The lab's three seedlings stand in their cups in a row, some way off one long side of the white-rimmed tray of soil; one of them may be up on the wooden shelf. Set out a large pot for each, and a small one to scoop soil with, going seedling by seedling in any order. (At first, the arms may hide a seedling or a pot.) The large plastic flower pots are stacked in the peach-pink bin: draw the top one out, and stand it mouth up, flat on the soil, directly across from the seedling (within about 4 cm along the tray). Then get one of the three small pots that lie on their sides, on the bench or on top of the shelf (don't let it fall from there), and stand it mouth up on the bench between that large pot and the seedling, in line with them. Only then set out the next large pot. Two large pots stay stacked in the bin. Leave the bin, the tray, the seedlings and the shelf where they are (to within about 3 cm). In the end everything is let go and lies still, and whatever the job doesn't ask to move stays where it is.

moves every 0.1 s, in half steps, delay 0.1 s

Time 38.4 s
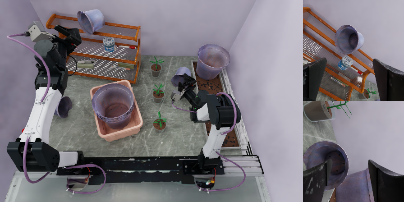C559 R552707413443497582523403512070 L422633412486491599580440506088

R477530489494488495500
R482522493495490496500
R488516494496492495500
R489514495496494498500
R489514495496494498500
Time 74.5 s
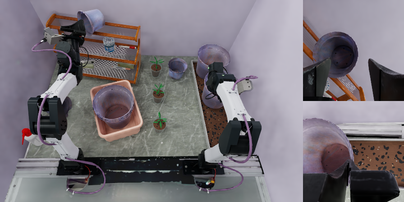C559 R609694375580558516508516402002 L424642442483471594550415483071

L526480570
L520478562
R502498499502500499533 L515478548
R502496496502500499533 L512478541
R501498494500500500527 L510480530
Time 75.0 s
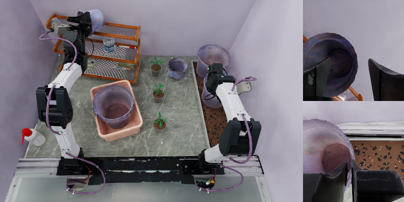C559 R609694376581557517508519402032 L428641454485471595549415482071

R500502493 L508482524
R493482490 L505484516501500502460
R487460489 L503486510501500502460
R479430488 L503486508501500502460
R477414489 L504484505501500502467
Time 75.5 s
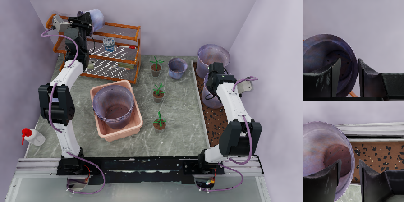C559 R609689375581556518507521402034 L429641456485472595549415482028

R478436487493500500500 L504482505503500500472
R484476482486500501500 L502490506498500501489
R491506481483500500500 L501504509494500502495
R492514486483498500500 L503500508497500502495
R492510493488498501500 L503500508497500502495
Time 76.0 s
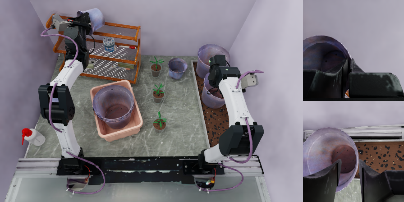C559 R607680374581556518506523403034 L429638456485470594548415480006

R492508496488498501500 L503500508
R492508496490498500500 L503500508
R493508498490498500500 L500482507
R492506499491498501500 L499468506498498501495
R492506499491498501500 L498464504
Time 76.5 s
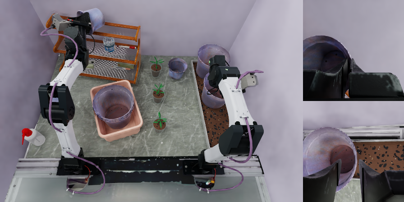C559 R607681374581556517506522403034 L429638457485471595549414482006

R492506499491498501500 L499456498
R493506500491498501500 L499456498
R493506500491498501500 L500456497
R493506500493496500500 L500460497
R493504500493496500500 L502466499
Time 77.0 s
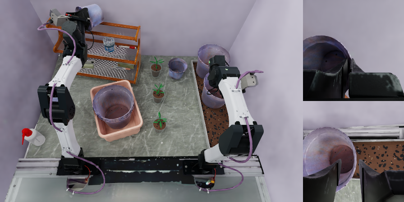C559 R607681374581556517506521402034 L429632457484471595548414482006

R493504500493496500500 L502468499
R493504500493498500500 L502466499
R493504500493498500500 L500468497
R493504500493498500500 L500472497
R493504500493496500500 L500478497
